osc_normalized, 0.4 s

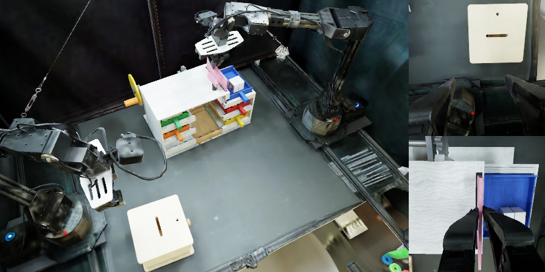R 224 -125 261, 29 5 -96, 6 -100 -3, 3. L -92 284 276, 0 -26 -97, -100 5 -1, 68. Camera -447 227 889, 54 -25 -80, -43 -90 0

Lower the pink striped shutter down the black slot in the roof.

[-0.002, -0.002, -0.063, 0.010, 0.005, 0.006, 1.00, 0.000, 0.000, 0.000, 0.000, 0.000, 0.000, -1.00]
